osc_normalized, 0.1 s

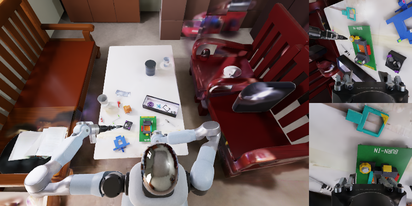R 422 -7 79, 50 5 -86, -8 100 1, 40. L 432 268 210, 36 -71 -60, 21 69 -69, 62. Camera -90 32 1383, 53 -3 -85, -3 -100 2

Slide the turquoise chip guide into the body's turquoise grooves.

[-0.001, -0.002, 0.004, 0.000, 0.000, 0.000, 0.20, 0.000, 0.000, 0.000, 0.000, 0.000, 0.000, -0.21]
